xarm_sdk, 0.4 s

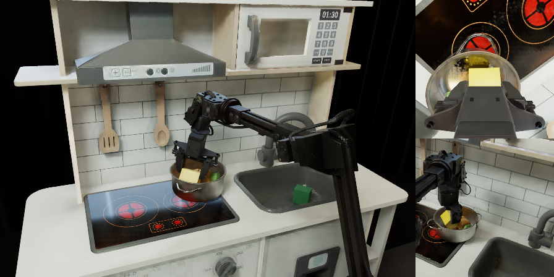R 408 78 121, 16 11 -98, 62 76 18, 40. Camera -198 337 466, 83 -40 -39, -42 -91 3
arm.set_servo_cartesian([407.8, 77.6, 120.8, 169.5, 3.0, 140.1])
arm.set_gripper_position(665)

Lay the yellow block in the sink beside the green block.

arm.set_servo_cartesian([404.5, 73.3, 167.2, 158.5, 17.1, 138.4])
arm.set_gripper_position(0)
